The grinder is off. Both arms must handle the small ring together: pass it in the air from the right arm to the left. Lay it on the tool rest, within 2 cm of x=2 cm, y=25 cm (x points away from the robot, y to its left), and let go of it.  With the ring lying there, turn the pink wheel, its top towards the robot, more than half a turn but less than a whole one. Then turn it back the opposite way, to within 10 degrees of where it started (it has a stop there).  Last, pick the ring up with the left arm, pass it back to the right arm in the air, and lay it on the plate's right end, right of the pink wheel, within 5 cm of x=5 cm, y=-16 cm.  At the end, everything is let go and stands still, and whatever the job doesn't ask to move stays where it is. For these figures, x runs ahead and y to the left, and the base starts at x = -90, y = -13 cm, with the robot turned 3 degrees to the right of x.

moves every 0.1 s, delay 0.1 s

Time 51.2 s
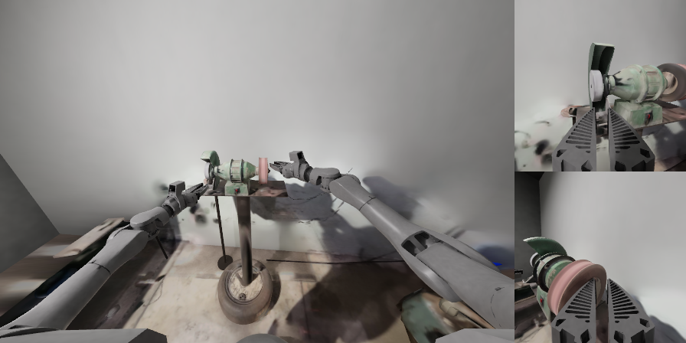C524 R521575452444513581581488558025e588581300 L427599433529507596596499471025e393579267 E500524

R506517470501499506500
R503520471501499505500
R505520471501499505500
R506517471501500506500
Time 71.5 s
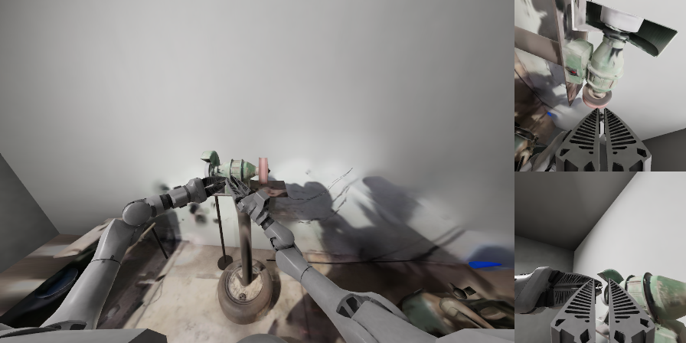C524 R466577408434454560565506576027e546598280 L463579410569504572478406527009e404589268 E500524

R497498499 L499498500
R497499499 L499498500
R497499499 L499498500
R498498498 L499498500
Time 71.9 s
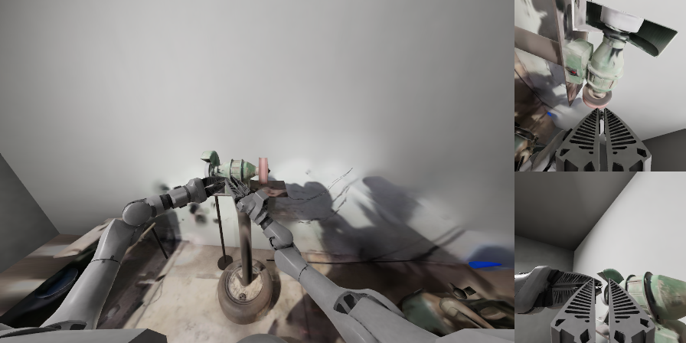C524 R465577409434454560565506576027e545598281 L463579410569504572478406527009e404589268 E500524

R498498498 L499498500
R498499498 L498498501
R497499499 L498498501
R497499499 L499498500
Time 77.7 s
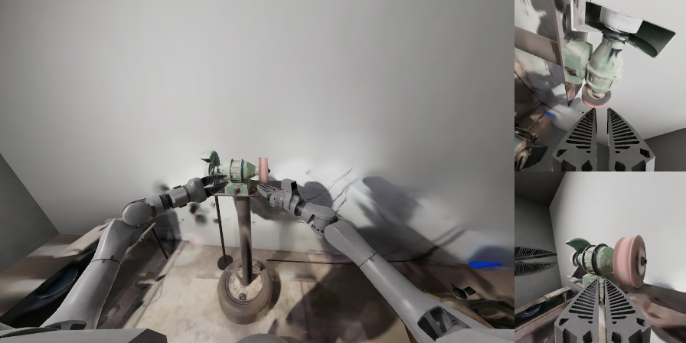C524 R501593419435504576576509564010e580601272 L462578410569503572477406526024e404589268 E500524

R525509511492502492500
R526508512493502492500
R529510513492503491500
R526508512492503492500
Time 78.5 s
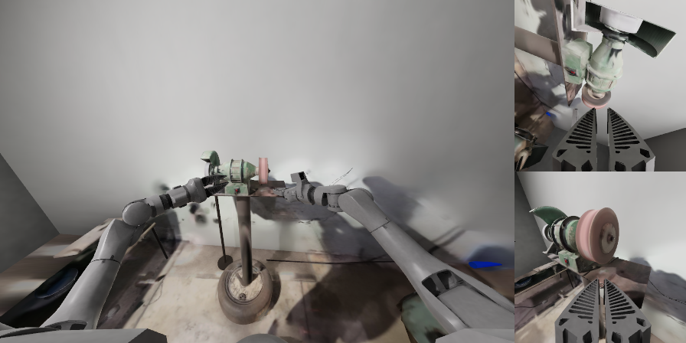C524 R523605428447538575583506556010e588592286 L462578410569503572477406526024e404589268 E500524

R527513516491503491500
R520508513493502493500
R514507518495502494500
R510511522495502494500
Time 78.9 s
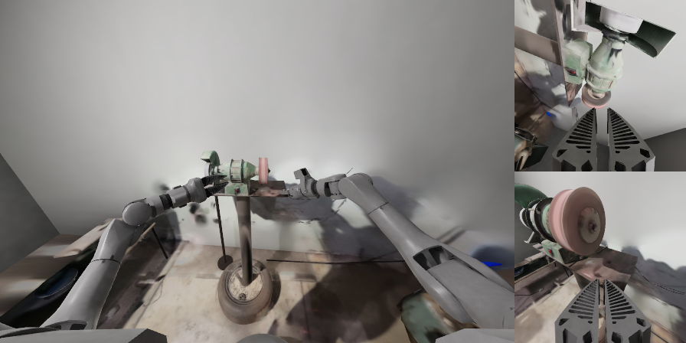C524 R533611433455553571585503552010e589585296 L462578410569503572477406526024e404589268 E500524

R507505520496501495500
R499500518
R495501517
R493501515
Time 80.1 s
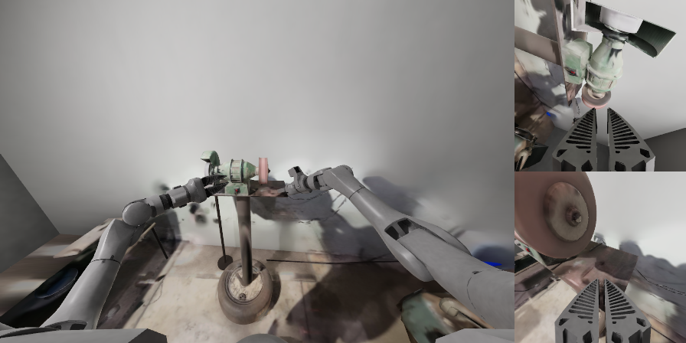C524 R532617446458559569586502550010e581577308 L462578410569503572477406526024e404589268 E500524

R498499505
R498498503
R499498502
R499498502
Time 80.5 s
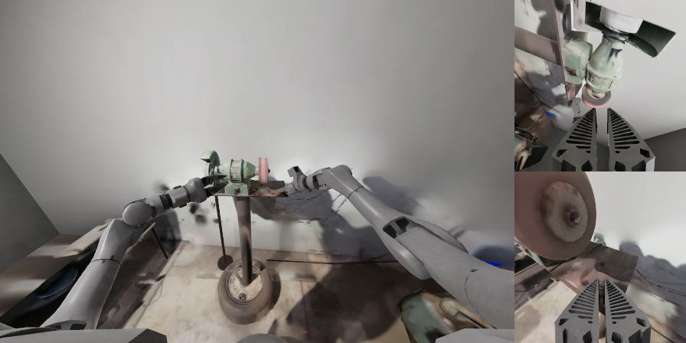C524 R532617447458559569586502551010e581577308 L462578410569503572477406526024e404589268 E500524

R499498502
R499498501
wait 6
R498501505501501499500
R496502508501501498500
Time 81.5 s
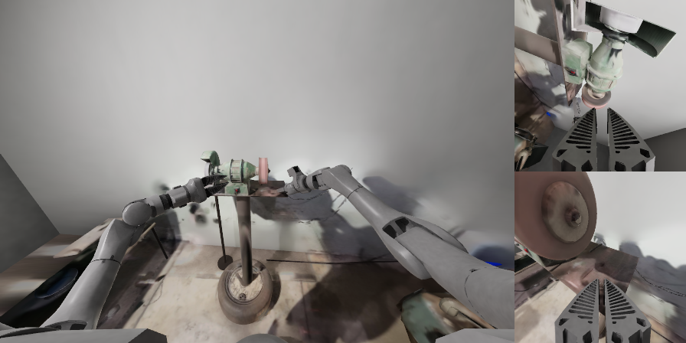C524 R531617447459559569586501550010e580577308 L462578410569503572477406526024e404589268 E500524

R497503506
R499501503
hold
R500502500
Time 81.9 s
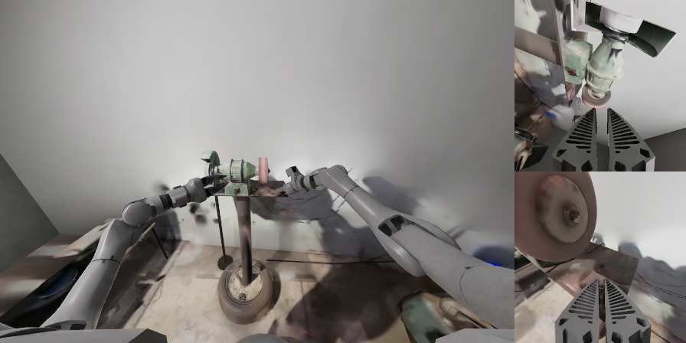C524 R531618449460559570587499550010e579577309 L462578410569503572477406526024e404589268 E500524

R500502500500500500518
R500502500500500500518
R500502500500500500511
R500502499
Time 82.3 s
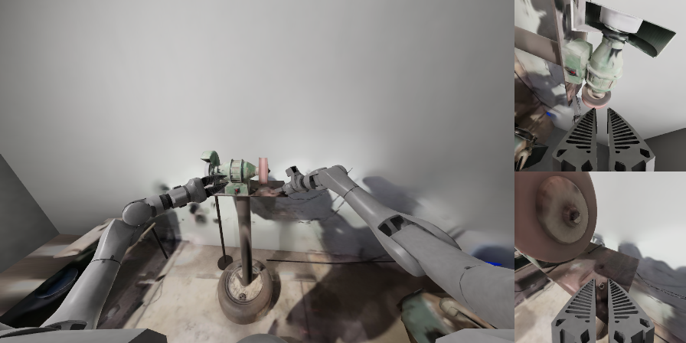C524 R530618449460559570587499550025e579577309 L462578410569503572477406526024e404589268 E500524

R500502499
R501502499
R501502499
R503497495
R506491490
R511483483
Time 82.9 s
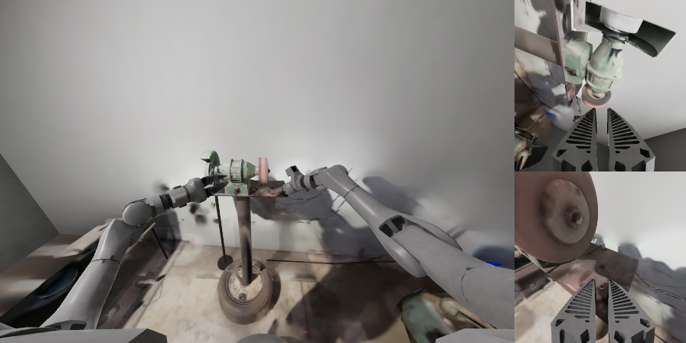C524 R531616448460559570586498550026e580577309 L463578410569503572477406526024e404589268 E500524

R513479477
R514478475
R514479474
R509489484
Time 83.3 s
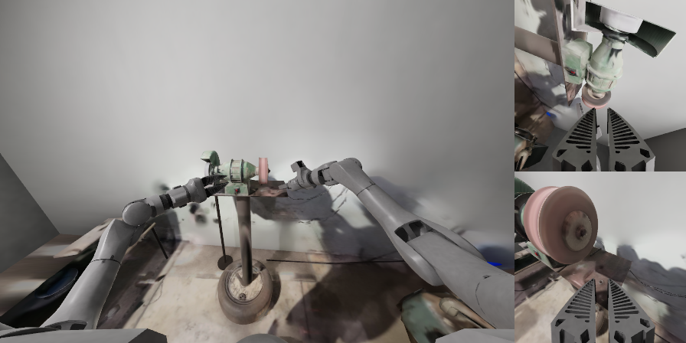C524 R535606440460558571587499550026e585578306 L463578410569503572477406526024e404589268 E500524

R504500493
R501503497
R500502498
R500501498
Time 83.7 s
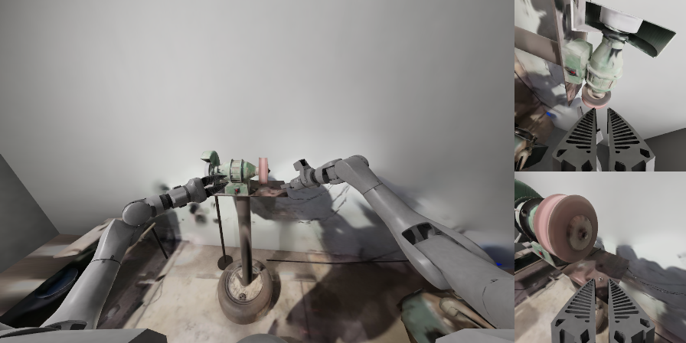C524 R537604438460559570587498550026e587578305 L463578410569503572477406526024e404589268 E500524

hold
hold
R500501498
hold
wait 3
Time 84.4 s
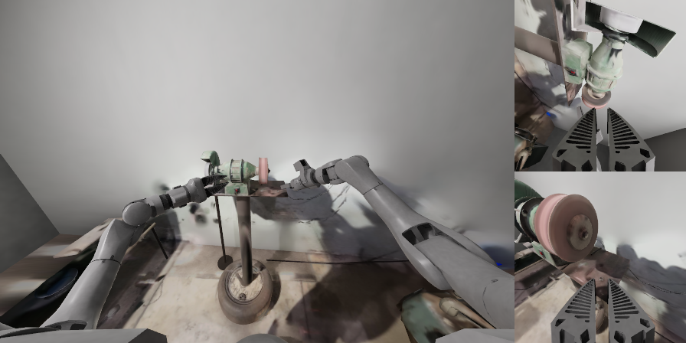C524 R537605437460559570587499550026e587578304 L463578410569503572477406526024e404589268 E500524

hold
hold
hold
hold
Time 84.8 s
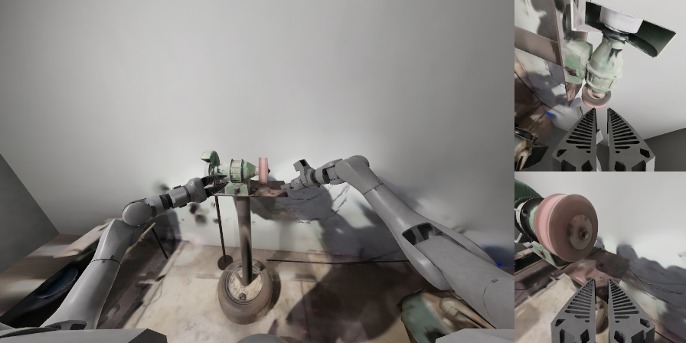C524 R537605437460559570587499550026e587578304 L463578410569503572477406526024e404589268 E500524

hold
hold
hold
hold
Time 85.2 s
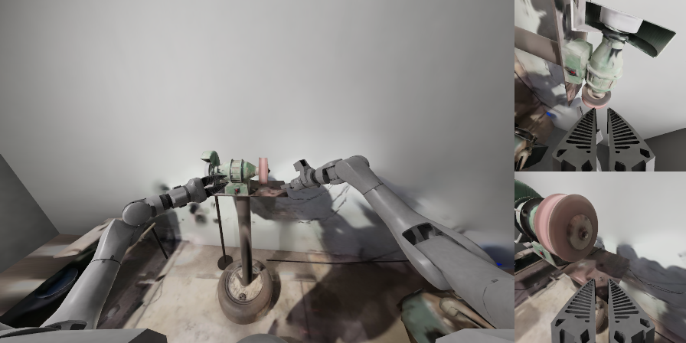C524 R537605437460559570587499550026e587578304 L463578410569503572477406526024e404589268 E500524

hold
hold
hold
hold
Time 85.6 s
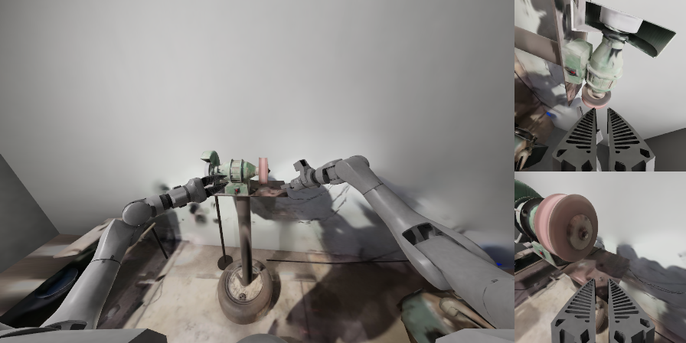C524 R537605437460559570587499550026e587578304 L463578410569503572477406526024e404589268 E500524

done
